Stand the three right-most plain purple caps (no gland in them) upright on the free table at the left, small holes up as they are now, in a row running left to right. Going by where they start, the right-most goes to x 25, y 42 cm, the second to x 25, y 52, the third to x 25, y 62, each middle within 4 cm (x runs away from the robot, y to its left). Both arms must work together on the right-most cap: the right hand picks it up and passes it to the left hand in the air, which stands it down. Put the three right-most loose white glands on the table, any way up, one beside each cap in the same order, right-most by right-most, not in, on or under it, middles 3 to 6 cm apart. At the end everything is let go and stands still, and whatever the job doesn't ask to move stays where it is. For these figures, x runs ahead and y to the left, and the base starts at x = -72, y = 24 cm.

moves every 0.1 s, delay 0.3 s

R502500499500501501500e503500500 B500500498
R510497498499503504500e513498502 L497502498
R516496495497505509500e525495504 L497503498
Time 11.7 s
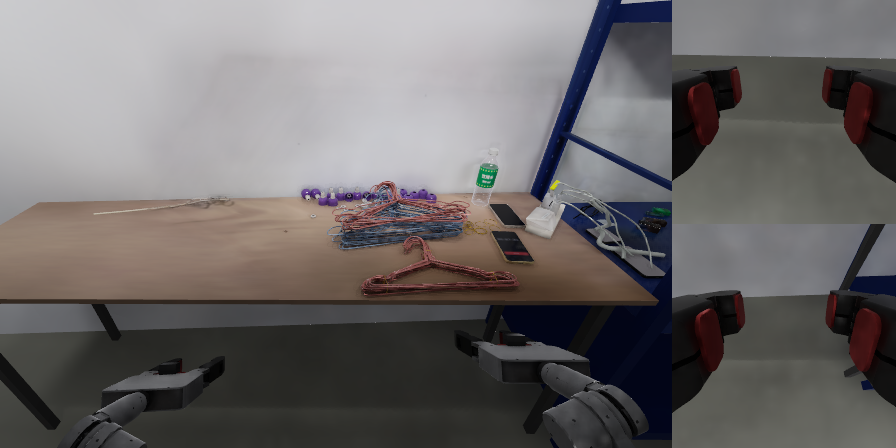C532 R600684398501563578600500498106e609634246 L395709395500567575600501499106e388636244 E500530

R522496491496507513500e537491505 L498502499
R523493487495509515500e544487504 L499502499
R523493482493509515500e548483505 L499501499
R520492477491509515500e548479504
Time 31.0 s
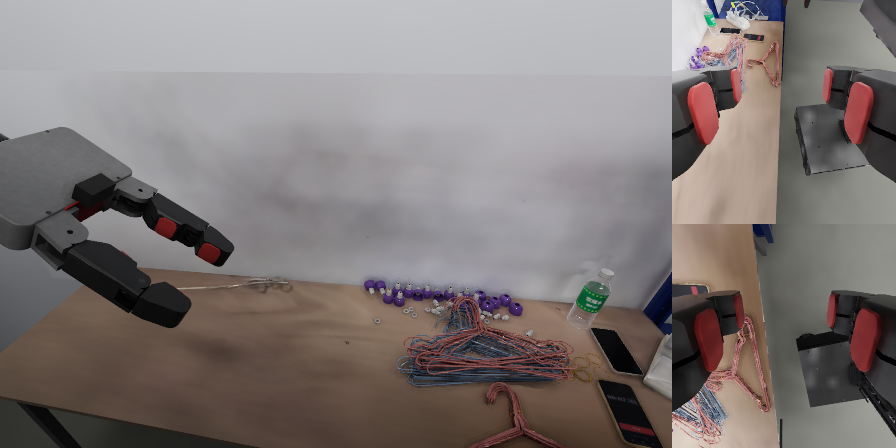C532 R662644284501600499476500403106e676571230 L451580338579560486482500402106e363566311 E500530

B520505506
B520505507
B520505507
B520505507
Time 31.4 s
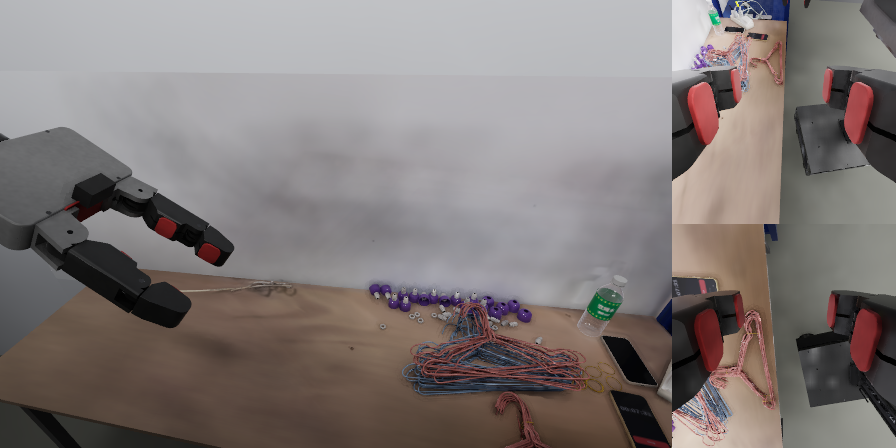C532 R661642287501600499478500403106e677569233 L449578338579560487484500401106e362564310 E500530

B520505507
B520505507
B520505507
B521505507
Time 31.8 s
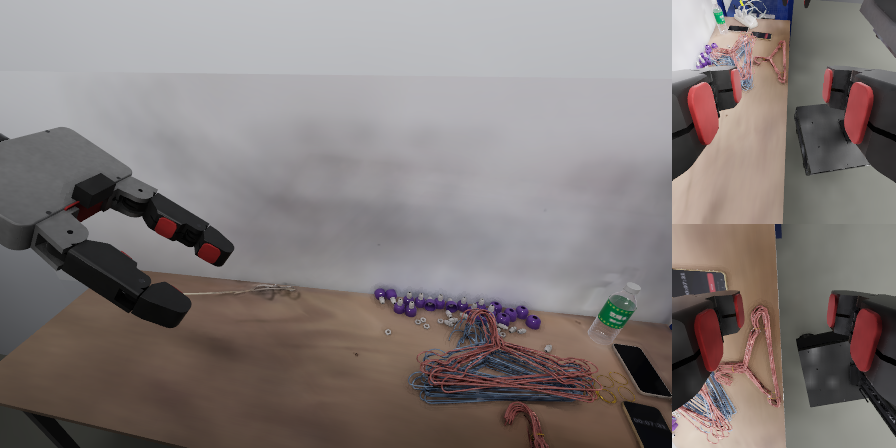C532 R663643283501600499476500403106e678570230 L452578337579560486482500402106e365564310 E500530

B521505507
B521505507
B520504507
B520504507
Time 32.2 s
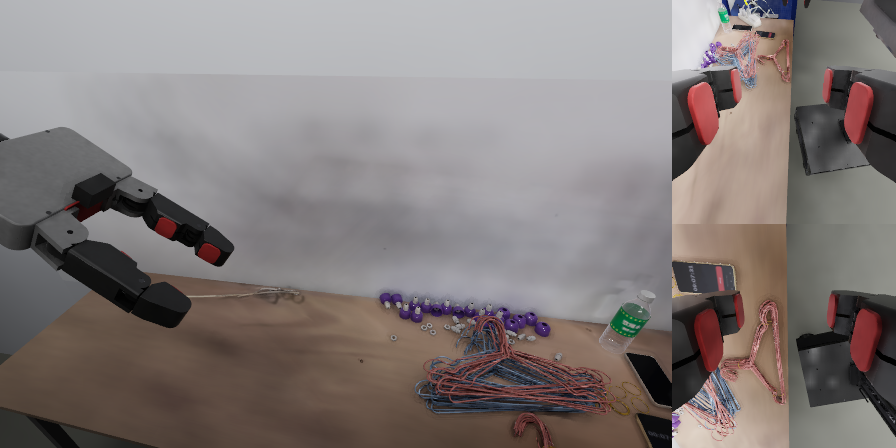C531 R664641283501600499477500403106e679567230 L452576337579560486483500401106e365562309 E500530

B520504507
B520505507
B520505506
B520505506
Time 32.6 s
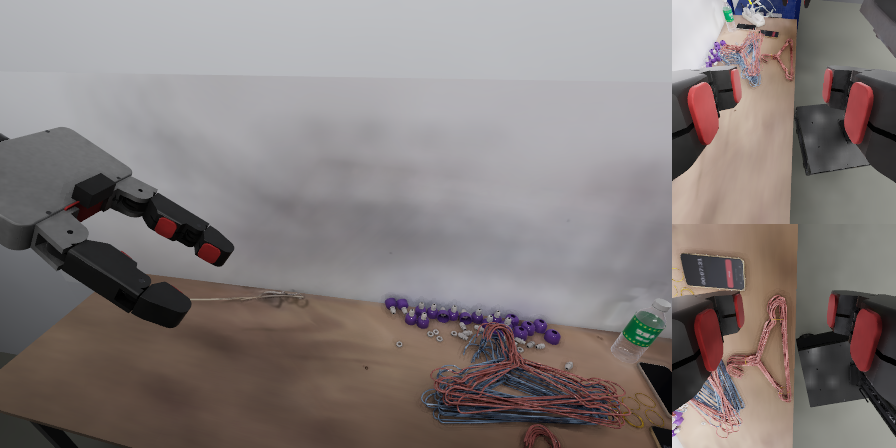C532 R662642285501600499477500403106e677568232 L451577339579560486483500402106e364563312 E500530

B520505507
B520505507
B521505507
B521505507
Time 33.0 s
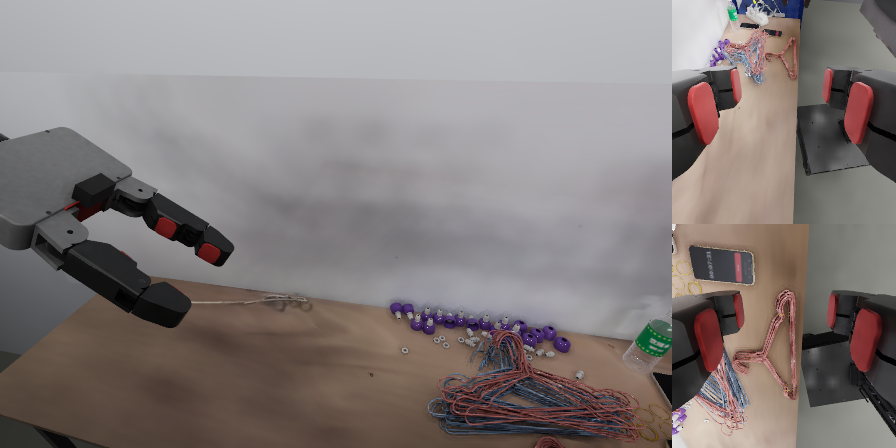C531 R663643285501600499478500403106e678570231 L451579336579560487484500401106e364565308 E500530

B521505507
B520505507
B520505507
B520505507
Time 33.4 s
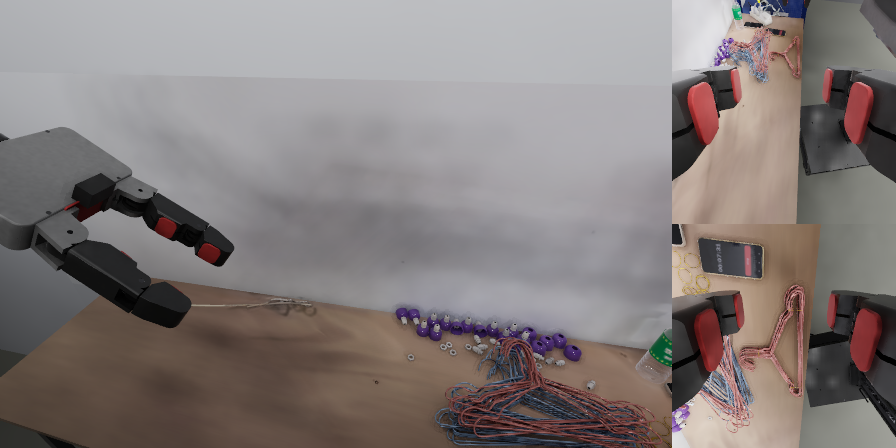C532 R660639285501600499477500403106e675565231 L448574338579560486483500401106e361560310 E500530

B520505507
B520505507
B520504507
B520504507
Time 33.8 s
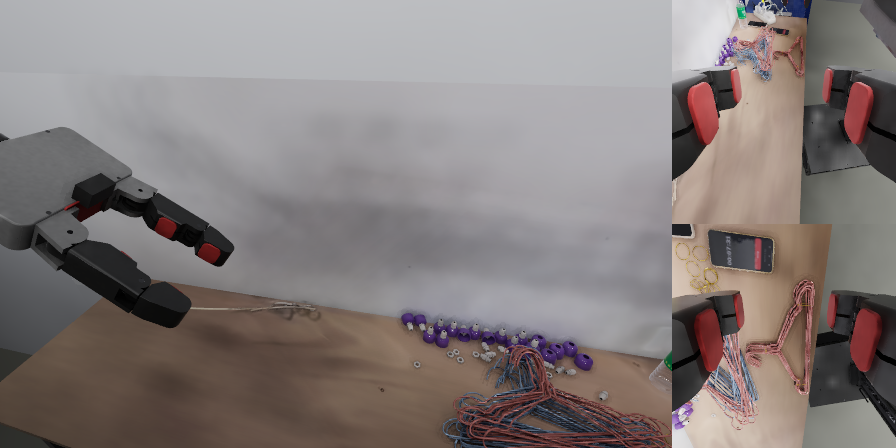C532 R661640286501600499477500403106e676567232 L450576339579560486483500402106e362562312 E500530

B521504507
B521505506
B521505507
B521505507
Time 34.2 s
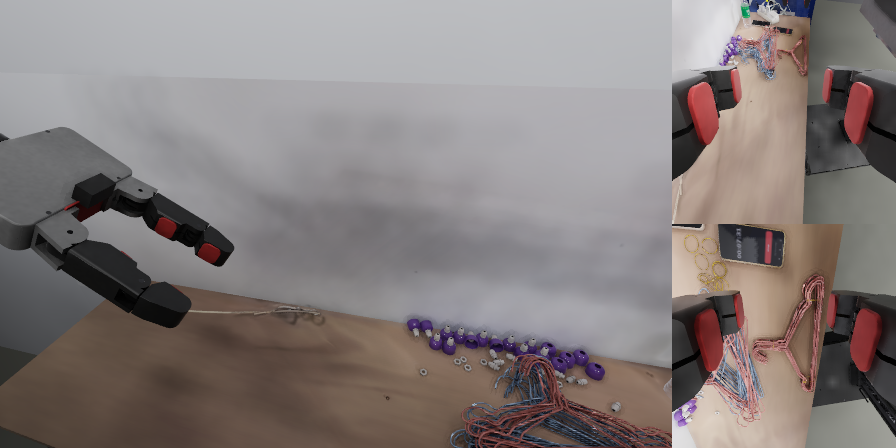C532 R663641286501600499477500403106e678568232 L451576339579560486483500401106e364563311 E500530

B520505507
B520505507
B520505507
B520505507
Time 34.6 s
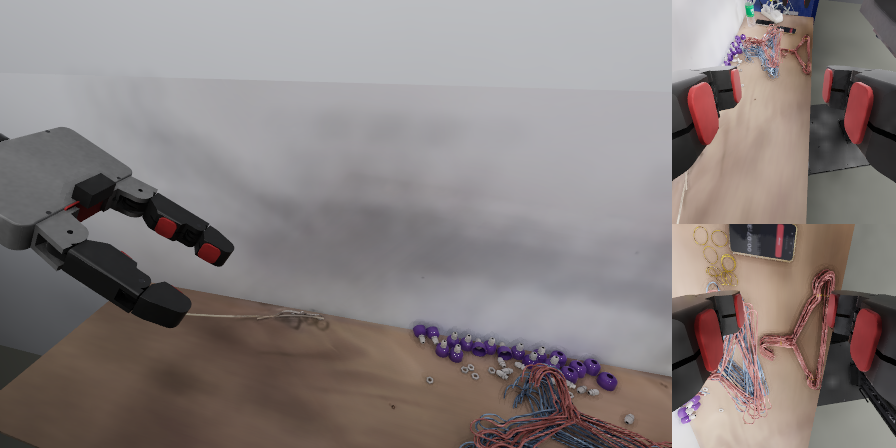C531 R662639286501600499476500403106e677566232 L451575340579560486482500402106e363561313 E500530

B520505507
B520504507
B520504507
B520504507
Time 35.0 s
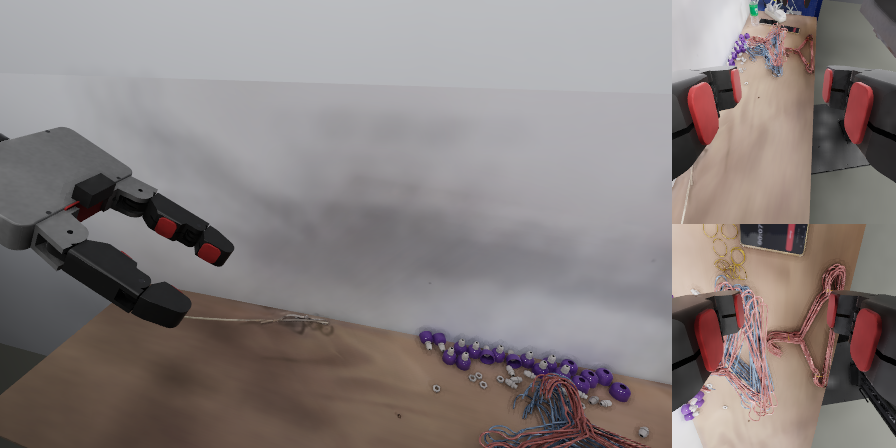C532 R664640282501600499477500403106e679567229 L453576336579560486483500402106e365562309 E500530

B520505507
B521505507
B521505507
B521505507
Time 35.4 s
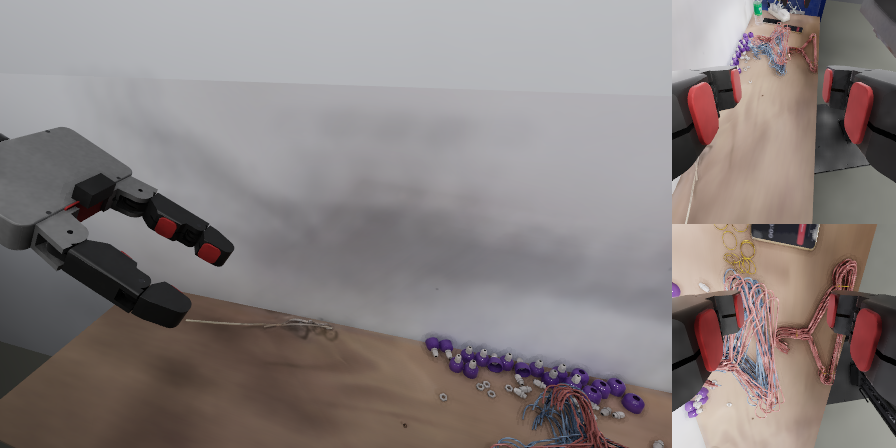C532 R667641281501600499476500403106e682568228 L456577336579560485482500402106e369563309 E500530

B521505507
B520505507
B520505506
B520504506
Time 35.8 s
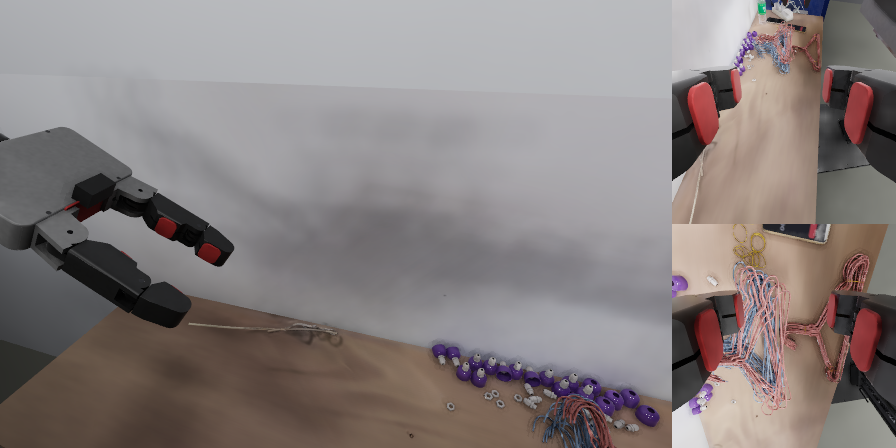C532 R662642281501600499475500403106e677569227 L452578338579560485481500402106e364564312 E500530

B520504507
B520504507
B520505507
B520505507
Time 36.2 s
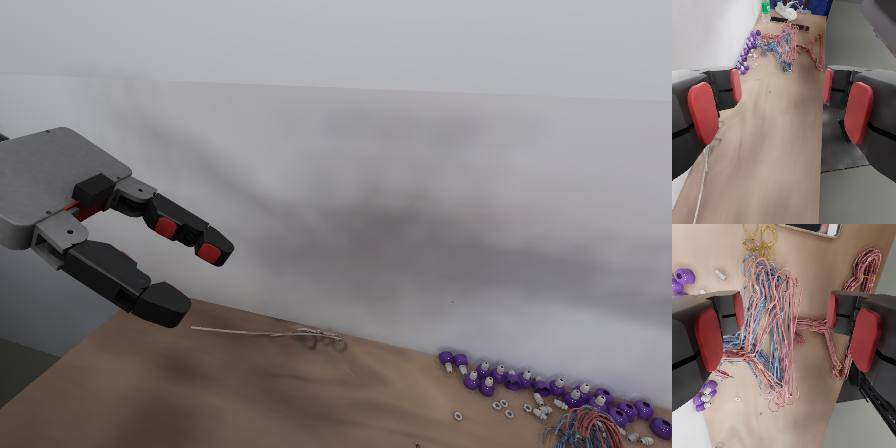C532 R660642284501600499476500403106e675569230 L449578339579560485482500402106e362564312 E500530

B520505507
B521505507
B521504507
B521504507
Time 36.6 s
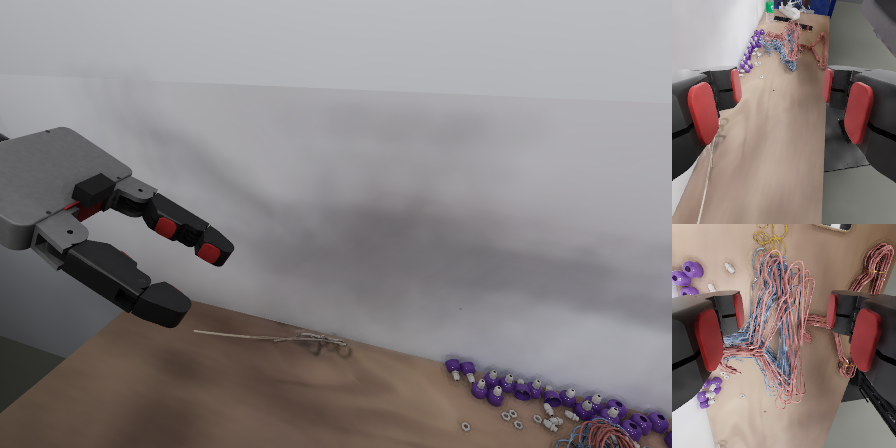C532 R659641284501600499476500403106e674568231 L448576339579560486482500402106e361562312 E500530

B520504507
B520505507
B520505507
B520505507
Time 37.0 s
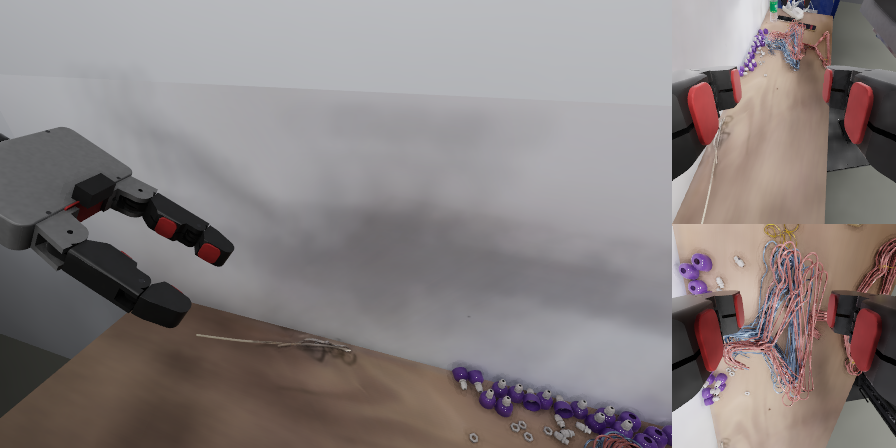C532 R663638284501600499477500403106e678565230 L452574337579560486483500401106e364560310 E500530

B520505507
B521505507
B521504507
B521504506
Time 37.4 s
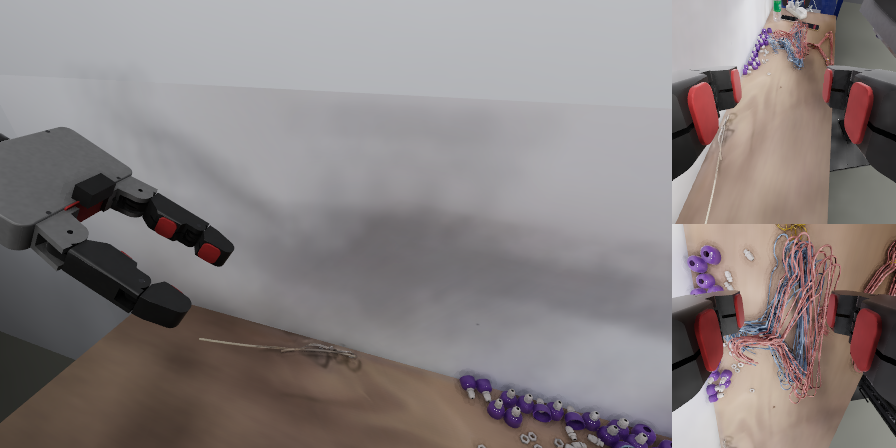C532 R660642285501600499476500403106e675569231 L449578339579560486482500402106e362564312 E500530

B520504507
B520505507
B520505507
B520505507
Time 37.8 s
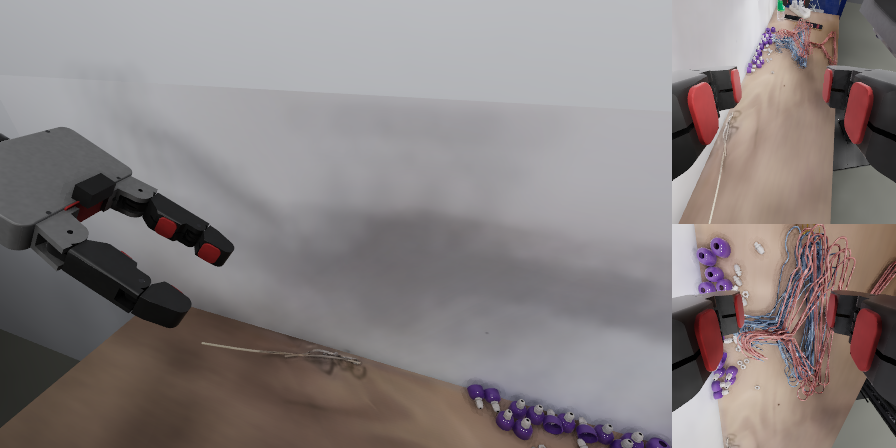C532 R661641285501600499476500403106e676568231 L450577339579560485482500402106e363563312 E500530

B520505507
B520504507
B520504507
B521504507
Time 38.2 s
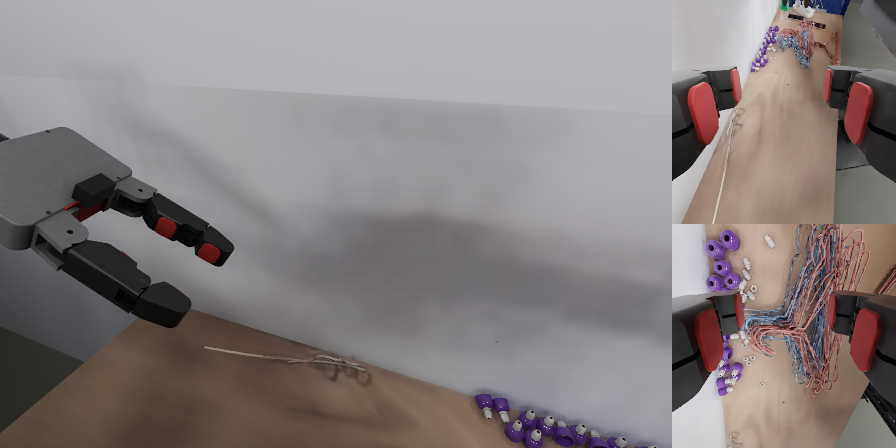C532 R662639282501600499476500403106e677566228 L451575336579560486482500402106e363561309 E500530

B521505506
B521505506
B521505507
B520505507
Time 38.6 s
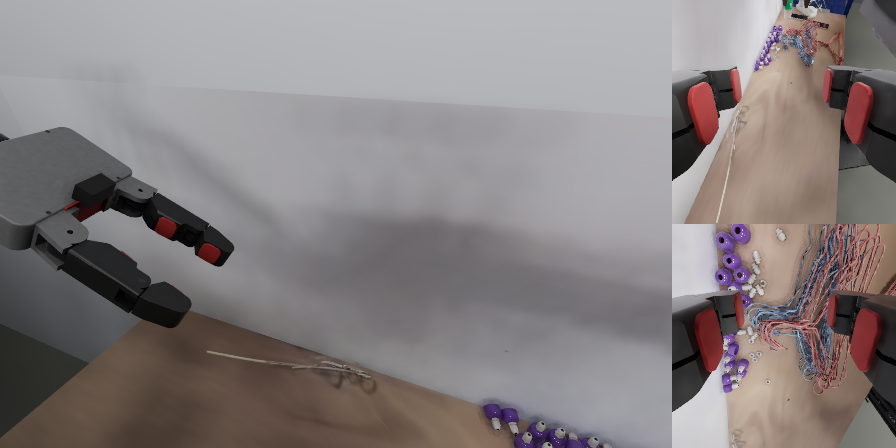C532 R664644284501600499477500403106e679571231 L452579336579560486483500401106e365565308 E500530

B515503505
B510502504
B506501502
hold
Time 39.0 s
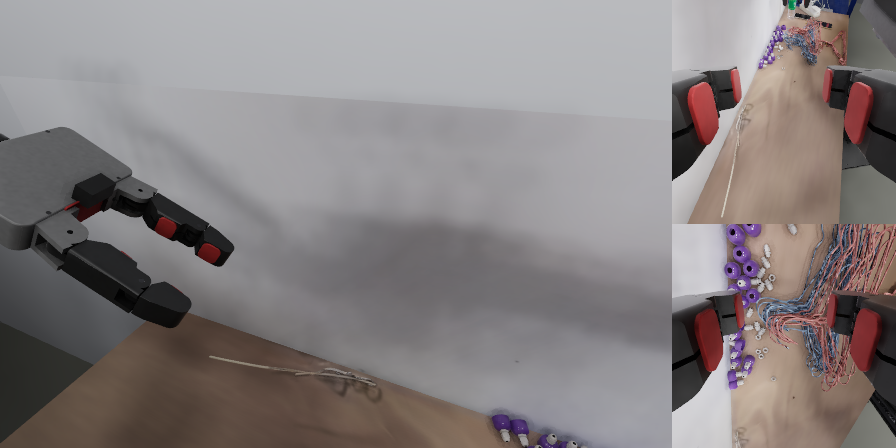C531 R662639287501600499477500403106e678565233 L451574340579560486483500401106e364560313 E500530

hold
hold
hold
E375625
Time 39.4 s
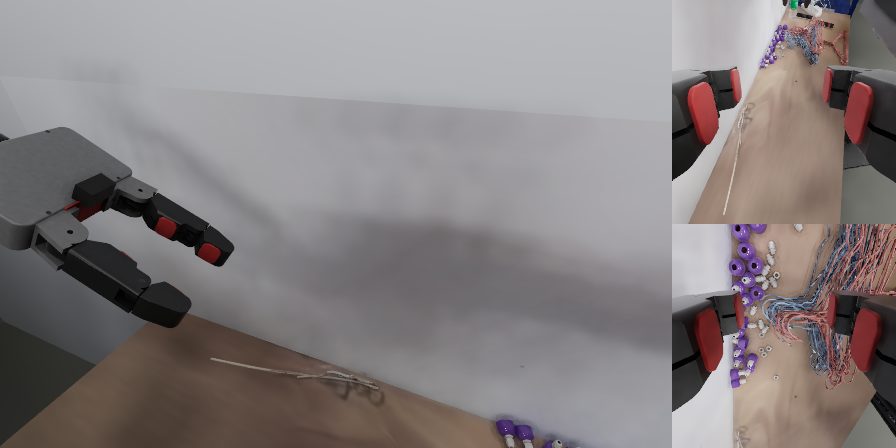C532 R666642282501600499477500403106e681569228 L455578335579560486483500402106e368564308 E495535

E375625
E416583
E476524
hold
hold
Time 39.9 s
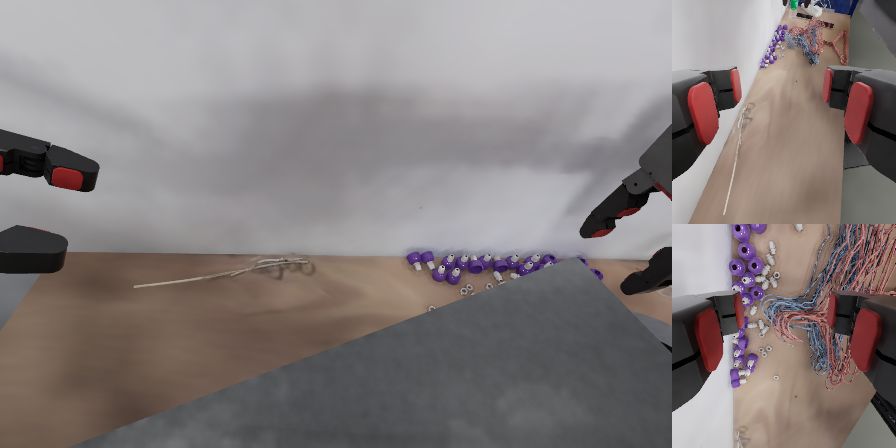C551 R637637338501600500512500401106e670564293 L420572315579560514518500402106e348558259 E479551

R501503500499505501500e502494494
R504512498496519502500e505485485
R512522500494536503500e507476476
R526529503493548503500e507469470
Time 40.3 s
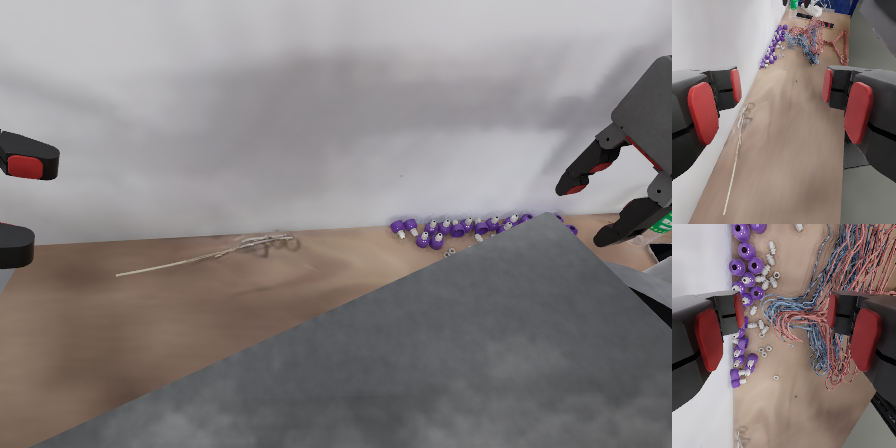C556 R628636350500600500518500402106e665561305 L415572308577560521526500403106e347558246 E475555

R542531505495552501500e504468469
R550527504497547498500e502473473
R539516504500531498500e500482482
R518506502500512499500e500492492
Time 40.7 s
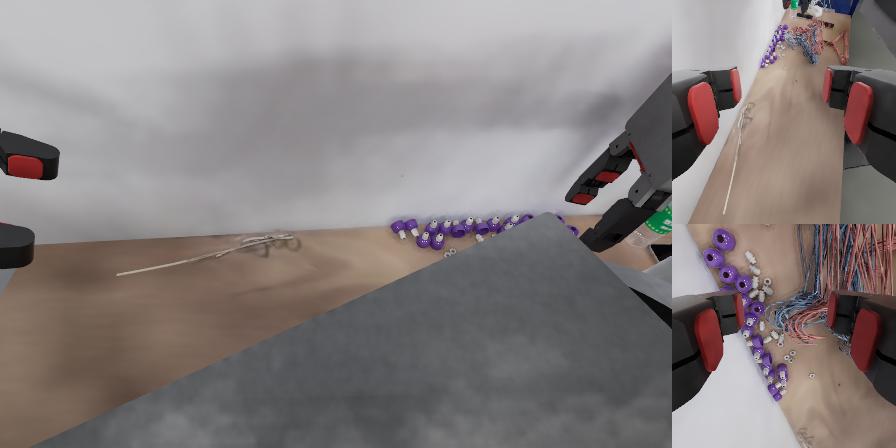C556 R638648350494600492457490410106e667552296 L415572308577560521526500403106e347558246 E475555

R504501500
hold
hold
hold
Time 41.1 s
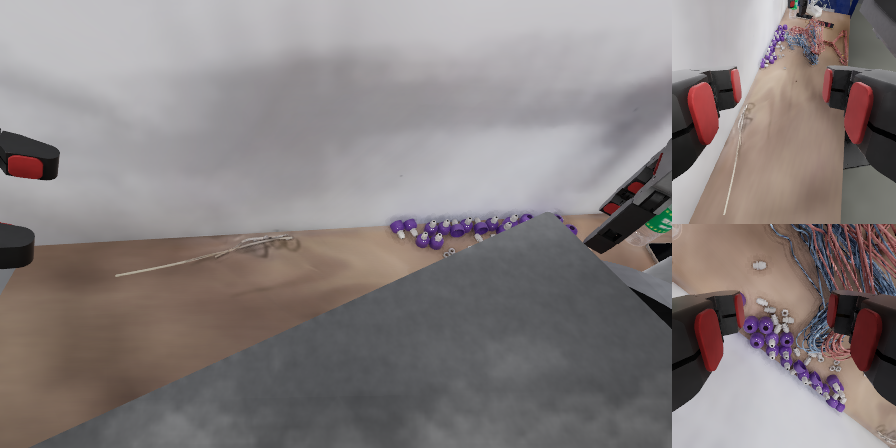C556 R649652350494600494434491426106e668546291 L415572308577560521526500403106e347558246 E475555

hold
R501504504501503500500e500499499
R505514512502512500500e499499501
R512526522502523501500e499499503
R521535530503531500500e499500506
R533541532505536499500e499500506
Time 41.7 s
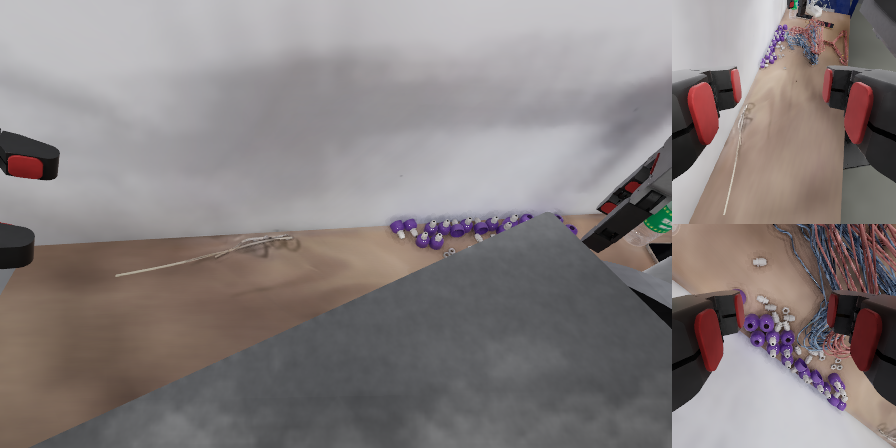C556 R648655353493600495429492430106e667546291 L415572308577560521526500403106e347558246 E475555

R542542529505536498500e499500504
R546537524505533497500e499501505
R542528517505526497500e499501504
R528517509503515498500e500501502
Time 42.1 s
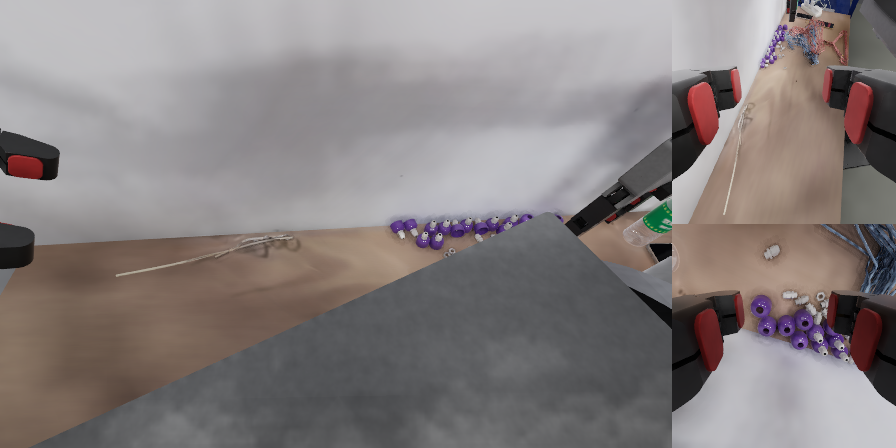C556 R661671365494600505404495472106e667546293 L415572308577560521526500403106e347558246 E475555

R511506504501506499500e500500501
R502501501
hold
hold
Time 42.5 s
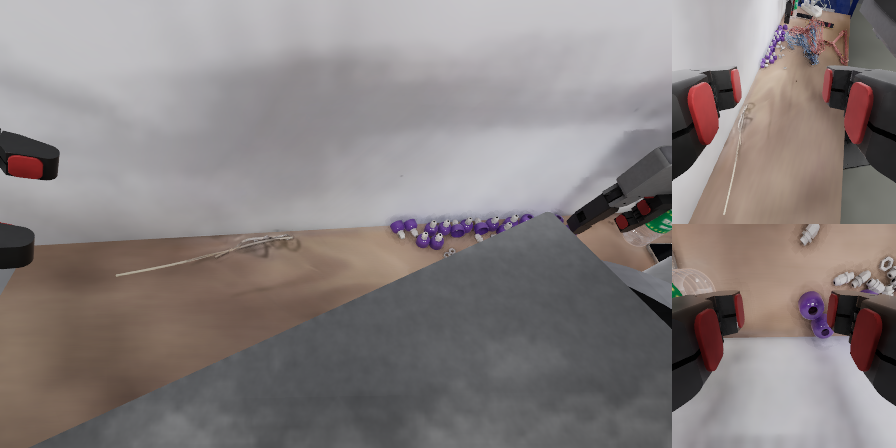C556 R674679369499600509400500496106e667547294 L415572308577560521526500403106e347558246 E475555

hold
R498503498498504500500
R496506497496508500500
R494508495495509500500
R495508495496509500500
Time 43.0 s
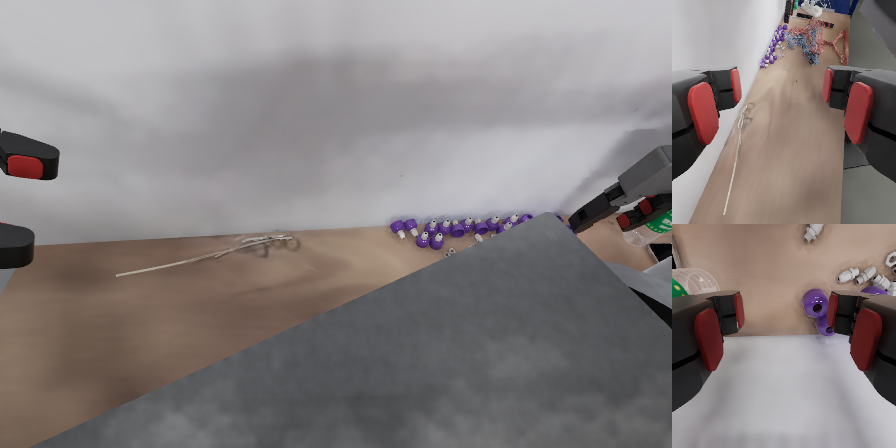C556 R674679369500600509400500499106e667547295 L415572308577560521526500403106e347558246 E475555

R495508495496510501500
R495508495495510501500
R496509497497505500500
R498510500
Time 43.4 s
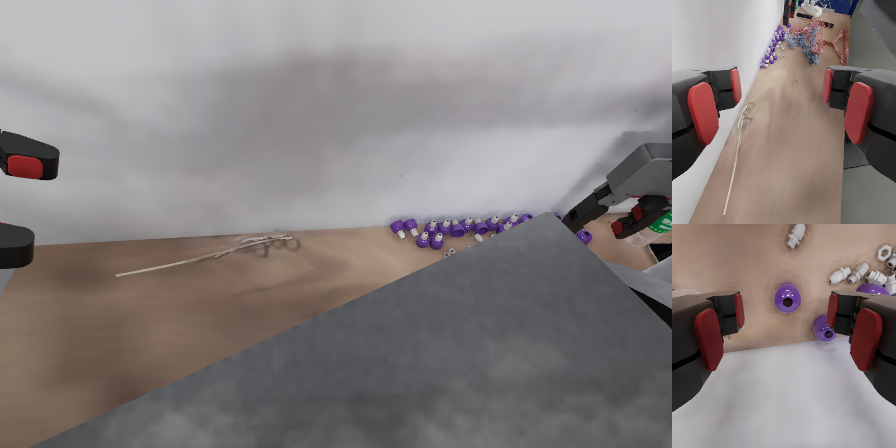C556 R671683367500600502401499514106e666550300 L415572308577560521526500403106e347558246 E475555

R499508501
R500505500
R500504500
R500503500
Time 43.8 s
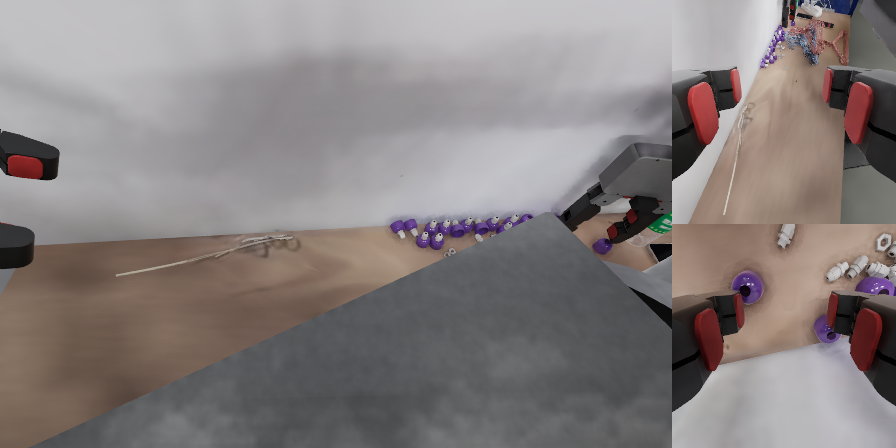C556 R671686367500600500402500519106e665552303 L415572308577560521526500403106e347558246 E475555

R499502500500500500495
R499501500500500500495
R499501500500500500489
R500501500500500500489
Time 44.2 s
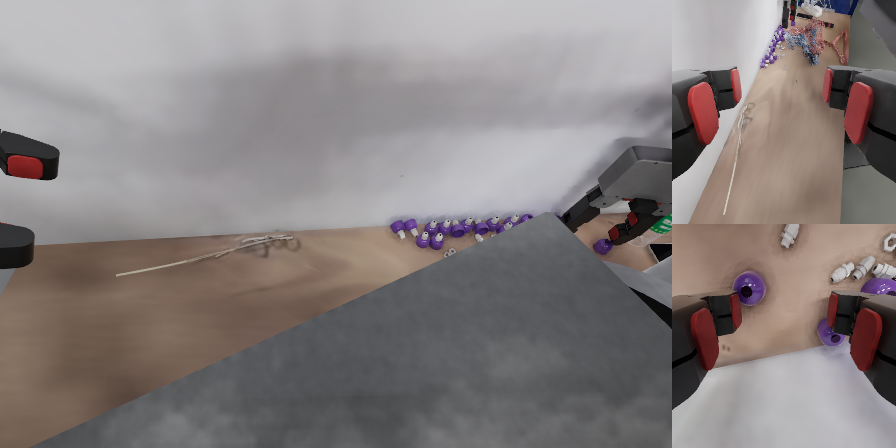C556 R671687367500600500402500519098e665552303 L415572308577560521526500403106e347558246 E475555

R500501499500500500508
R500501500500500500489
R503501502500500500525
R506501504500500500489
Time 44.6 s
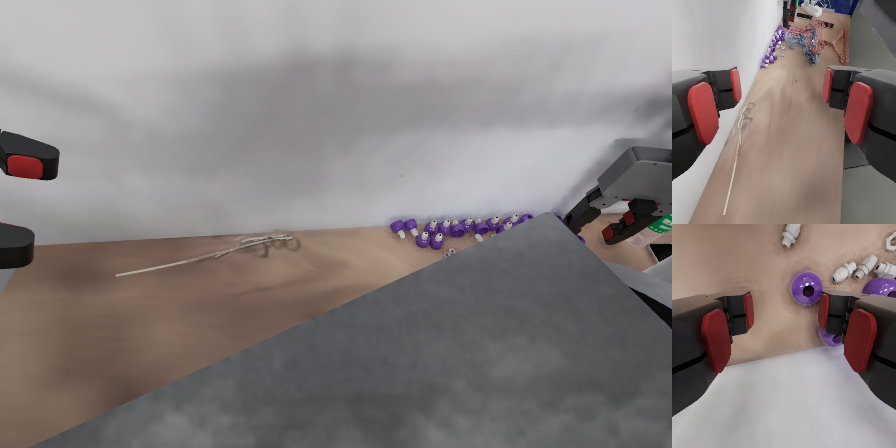C556 R671687367500600500402500519068e665553303 L415572308577560521526500403106e347558246 E475555

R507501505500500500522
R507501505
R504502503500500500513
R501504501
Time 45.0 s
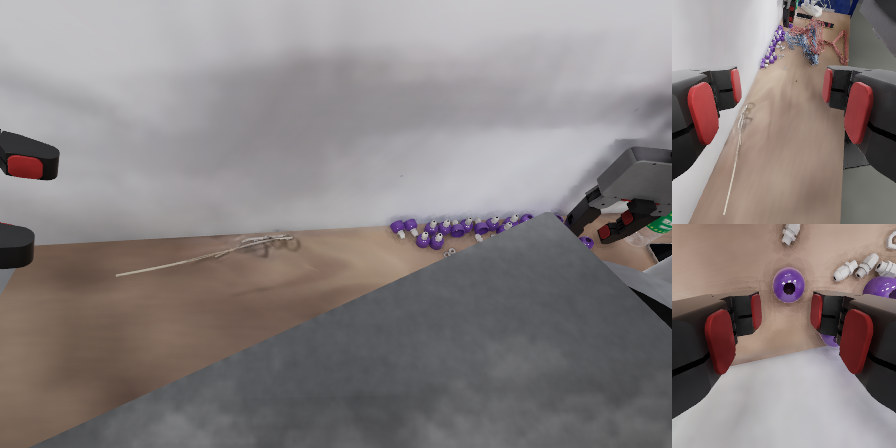C556 R672688368500600500402500519043e665553304 L415572308577560521526500403106e347558246 E475555

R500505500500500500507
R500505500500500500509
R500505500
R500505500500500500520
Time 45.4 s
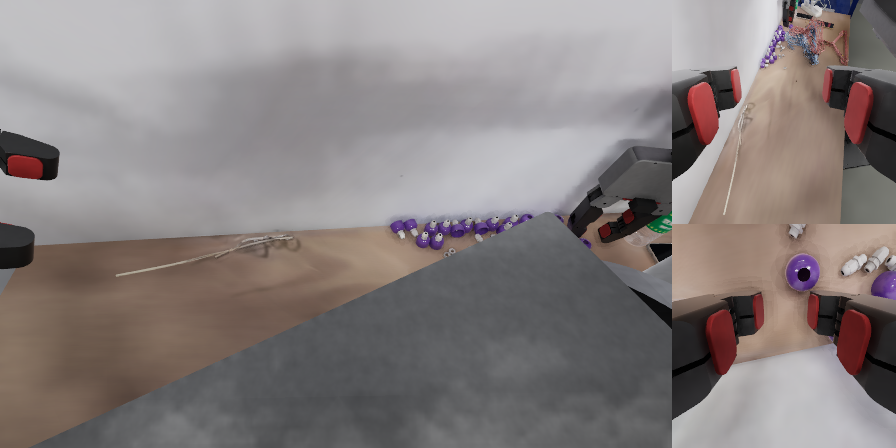C556 R673689369500600500402500519067e665554305 L415572308577560521526500403106e347558246 E475555

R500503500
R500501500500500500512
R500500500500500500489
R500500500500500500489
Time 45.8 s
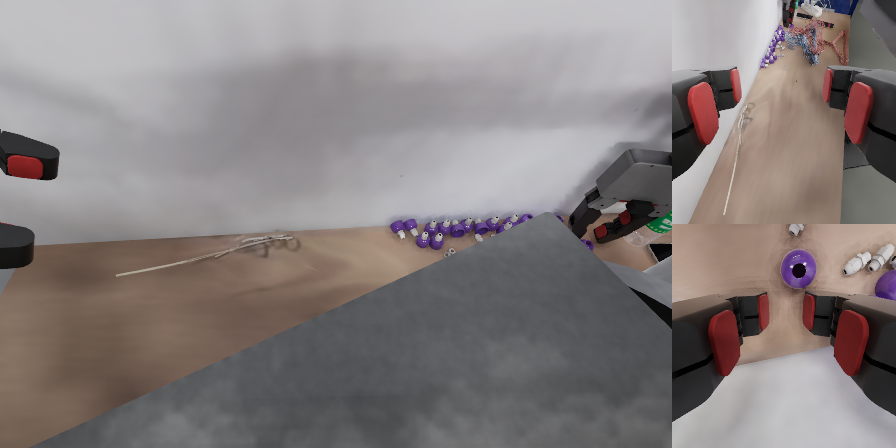C556 R673691369500600500402500519069e664555306 L415572308577560521526500403106e347558246 E475555

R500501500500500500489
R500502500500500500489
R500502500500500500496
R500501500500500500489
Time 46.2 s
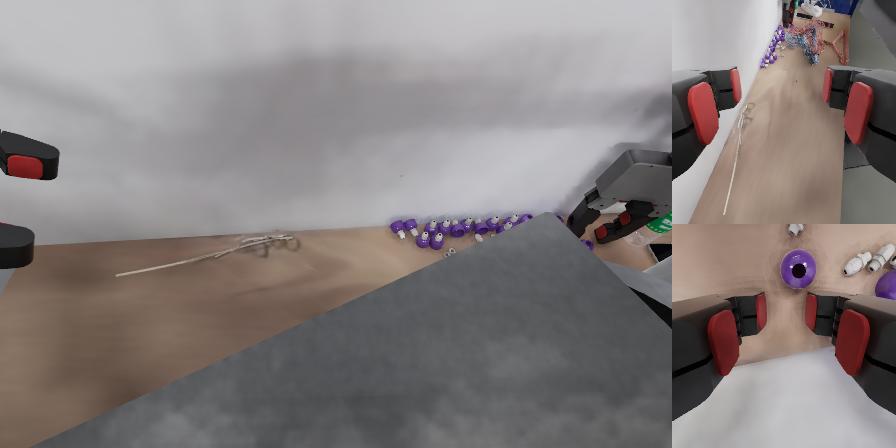C556 R673691369500600500402500519012e664555306 L415572308577560521526500403106e347558246 E475555

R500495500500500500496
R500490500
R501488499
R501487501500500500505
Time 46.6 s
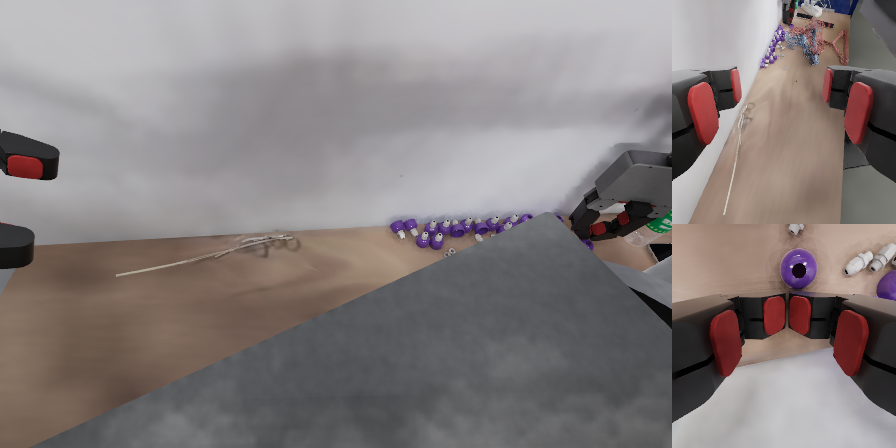C556 R673692369500600500402500519003e664555306 L415572308577560521526500403106e347558246 E475555

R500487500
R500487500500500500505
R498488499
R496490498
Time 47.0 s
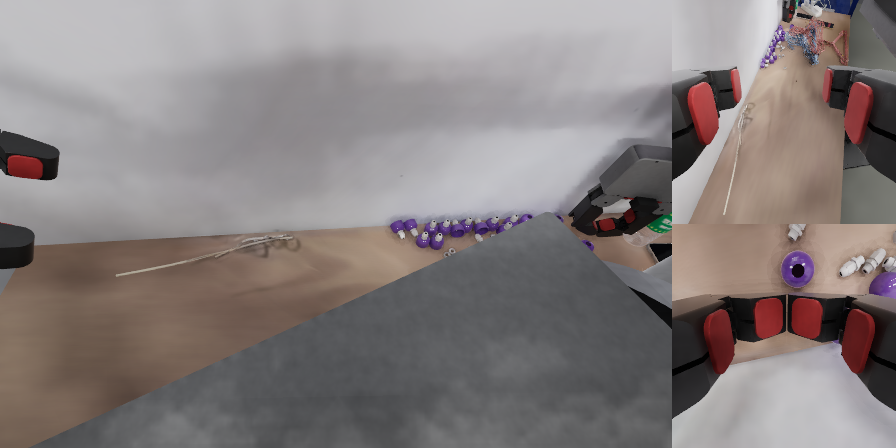C556 R673687369500600499402500519001e665554305 L415572308577560521526500403106e347558246 E475555

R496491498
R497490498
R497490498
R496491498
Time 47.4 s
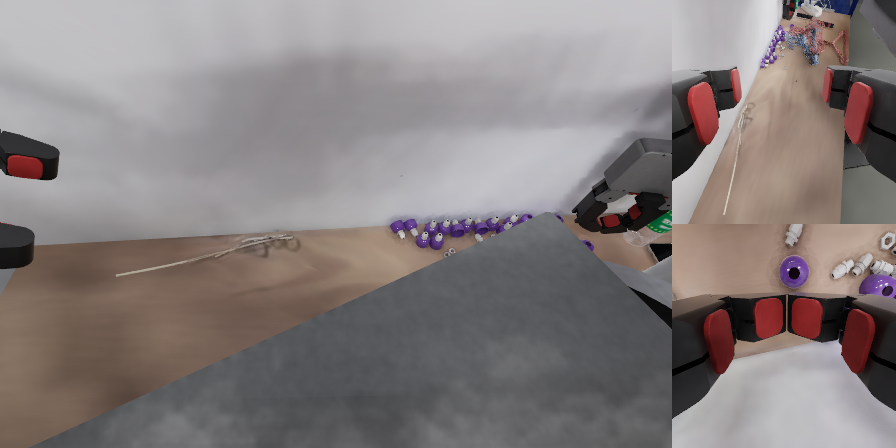C556 R672683368500600499402500519001e665553303 L415572308577560521526500403106e347558246 E475555

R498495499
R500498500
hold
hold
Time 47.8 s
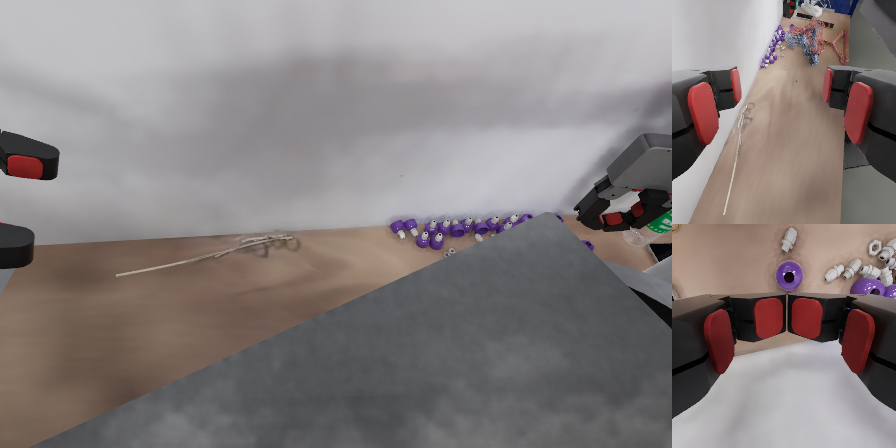C556 R671679367500600500402500519001e666553302 L415572308577560521526500403106e347558246 E475555

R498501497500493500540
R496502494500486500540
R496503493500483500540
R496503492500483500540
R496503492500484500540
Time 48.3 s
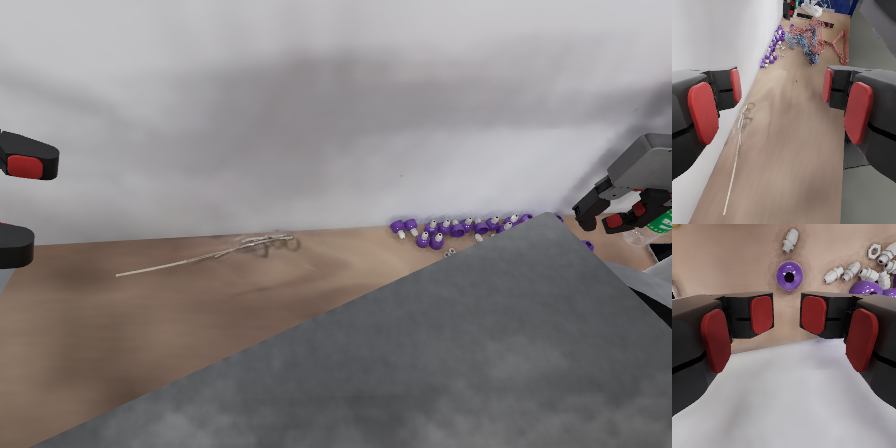C556 R670679368500600501400500509047e666552301 L415572308577560521526500403106e347558246 E475555

R496503493500484500532
R496503493500484500526
R496503493500483500509
R496503493500483500500
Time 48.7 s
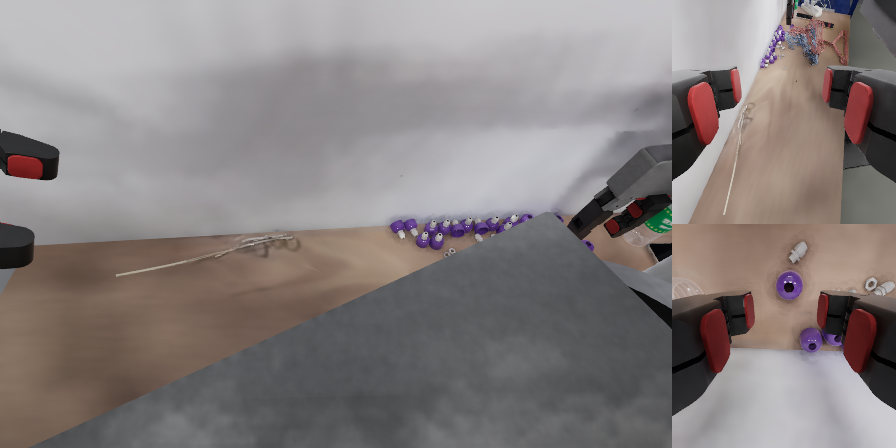C556 R668680364500600500401500485101e666550299 L415572308577560521526500403106e347558246 E475555

R496502493500484500500
R496502493500484500500
R496503493500484500500
R498506496500491500500
